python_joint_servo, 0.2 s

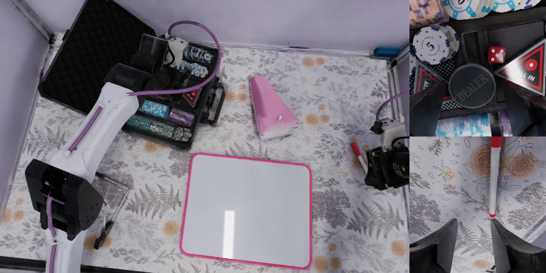R joints -22 114 85 -55 -11 -43, 349 -438 58, 18 14 -97, 38 -92 -6, 40. L joints -17 143 129 -42 3 4, 567 133 65, 52 -22 -82, -37 -93 1, 66. Camera 222 3 759, 28 2 -96, 7 -100 0
right.servo_j([-0.389, 1.983, 1.487, -0.959, -0.198, -0.756])
right.gripper.move(0.040)
left.servo_j([-0.290, 2.491, 2.260, -0.734, 0.056, 0.072])
left.gripper.move(0.066)

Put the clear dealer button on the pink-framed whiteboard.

right.servo_j([-0.399, 1.962, 1.506, -0.897, -0.242, -0.768])
left.servo_j([-0.289, 2.494, 2.266, -0.738, 0.057, 0.074])
left.gripper.move(0.067)
